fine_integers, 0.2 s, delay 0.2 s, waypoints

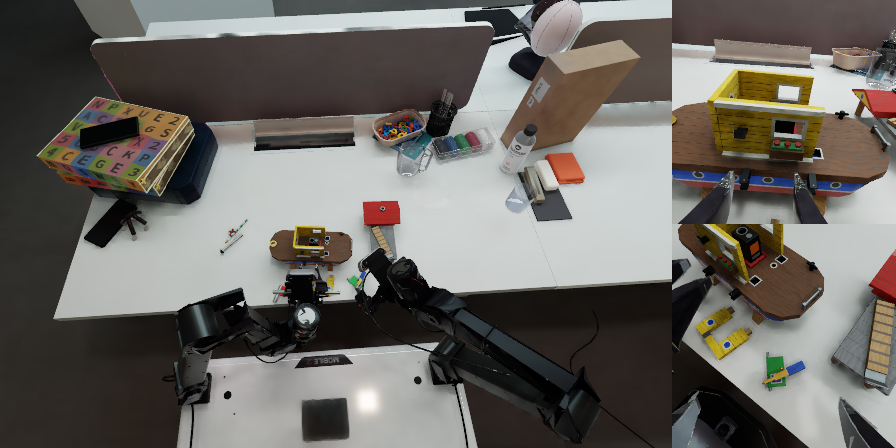R 208 -141 122, 58 44 -69, 59 -81 -1, 88. L 264 17 85, 98 -11 -14, -11 -99 7, 35. Camera -124 -36 981, 50 -3 -87, -7 -100 -1
20845,-14076,12201,-25403,-8262,-10913,8780,26434,1680,8506,22857,-556,19749,3544

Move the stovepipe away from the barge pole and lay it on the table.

20828,-14058,12185,-25413,-8183,-10982,8780,26995,7321,8516,23409,3357,16397,2820
